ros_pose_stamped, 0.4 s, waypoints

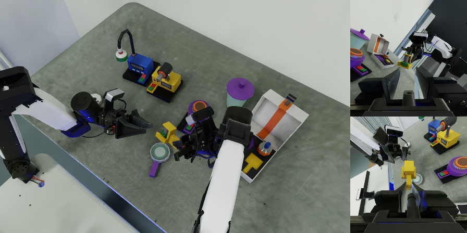R 313 -82 185, -13 73 -67, 88 -23 -43, 12. L 298 22 177, 29 -95 13, -75 -14 64, 42. Camera 80 -241 821, 40 29 -87, 59 -81 0
right_pose: {position: {x: 0.3132, y: -0.0815, z: 0.1851}, orientation: {x: -0.768, y: -0.494, z: -0.156, w: 0.378}}
right_gripper: {position: 0.0118}
left_pose: {position: {x: 0.2982, y: 0.0218, z: 0.1769}, orientation: {x: 0.631, y: -0.185, z: 0.412, w: 0.631}}
left_gripper: {position: 0.0419}

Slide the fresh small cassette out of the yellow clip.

right_pose: {position: {x: 0.2977, y: -0.0882, z: 0.1725}, orientation: {x: -0.671, y: -0.675, z: -0.217, w: 0.217}}
right_gripper: {position: 0.0000}
left_pose: {position: {x: 0.2946, y: 0.0048, z: 0.1561}, orientation: {x: 0.541, y: -0.478, z: 0.477, w: 0.502}}
left_gripper: {position: 0.0315}
